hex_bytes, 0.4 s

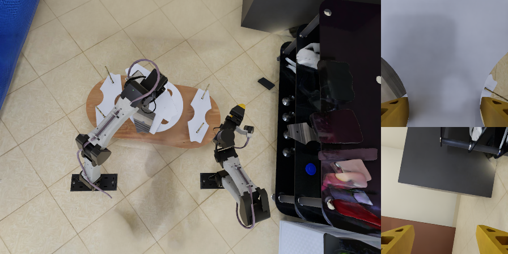R 348 962 325, 58 -3 82, 17 98 -8, 55. L -49 965 387, 9 90 43, 71 -36 60, 61. Camera 1370, 12 96 24, 99 -12 0

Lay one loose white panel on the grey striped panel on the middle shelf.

5A560E59599B3C778B66781A7FF7A57C27DB77F8C4
